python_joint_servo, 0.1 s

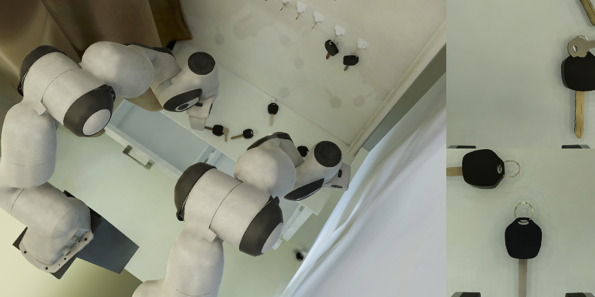R joints 19 26 -22 -135 26 158 -2, 496 -290 210, 0 0 -100, 37 -93 0, 53. L joints 0 28 -13 -129 15 156 87, 515 99 211, 0 0 -100, -92 -40 1, 52. Camera 45 -295 1781, 24 16 -96, 57 -82 0
right.servo_j([0.324, 0.462, -0.386, -2.360, 0.451, 2.755, -0.031])
right.gripper.move(0.053)
left.servo_j([0.007, 0.492, -0.231, -2.257, 0.260, 2.721, 1.518])
left.gripper.move(0.052)

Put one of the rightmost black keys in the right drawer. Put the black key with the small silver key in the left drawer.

right.servo_j([0.301, 0.530, -0.350, -2.295, 0.478, 2.756, -0.034])
right.gripper.move(0.052)
left.servo_j([-0.075, 0.504, -0.222, -2.271, 0.271, 2.748, 1.407])
left.gripper.move(0.053)
